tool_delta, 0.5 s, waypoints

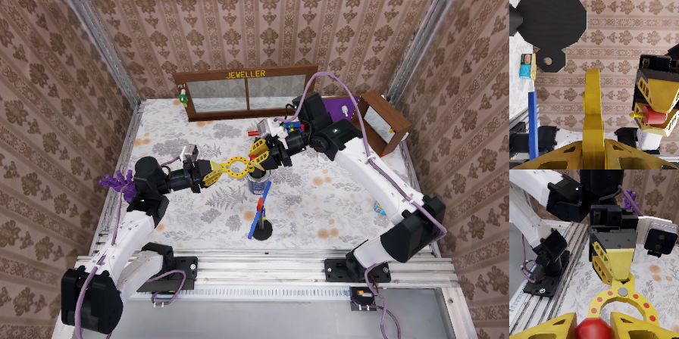R -26 598 384, -93 31 -19, -21 -1 98, 18. L -129 672 394, 96 1 27, 0 -100 4, 10. Camera 947, -3 86 50, 100 4 0

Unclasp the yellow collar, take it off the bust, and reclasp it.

R488524510484494509482 L500500500500500500490
